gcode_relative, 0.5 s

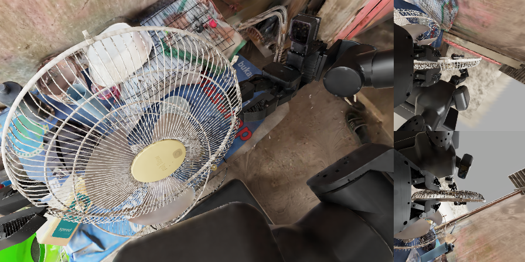R 254 -205 379, -2 98 18, 91 9 -40, 23. L 293 167 433, -20 -98 0, -89 19 41, 19. Camera 157 -37 793, 24 -17 -95, -57 -82 1

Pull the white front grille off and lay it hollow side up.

T1 G91 G1 X27.7 Y-6.9 Z54.4 A-3.0 B-17.5 C-1.0 S10.8
T2 G91 G1 X29.9 Y-7.9 Z47.2 A-3.2 B-17.6 C-8.1 S4.0
